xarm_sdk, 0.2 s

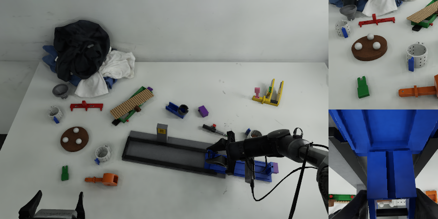R 329 -132 60, 13 75 -64, -98 18 1, 34. L 178 299 143, 94 4 -33, -1 -99 -14, 100. Camera 18 25 774, 57 0 -82, 0 -100 0
right.set_servo_cartesian([329.4, -131.7, 59.8, 179.0, 49.9, -101.4])
right.set_gripper_position(289)
left.set_servo_cartesian([177.8, 299.4, 143.3, -157.8, -69.0, -21.5])
left.set_gripper_position(850)

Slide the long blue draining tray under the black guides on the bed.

right.set_servo_cartesian([331.4, -123.7, 59.6, 178.6, 50.0, -102.0])
right.set_gripper_position(277)
left.set_servo_cartesian([177.8, 299.4, 143.3, -157.8, -69.1, -21.4])
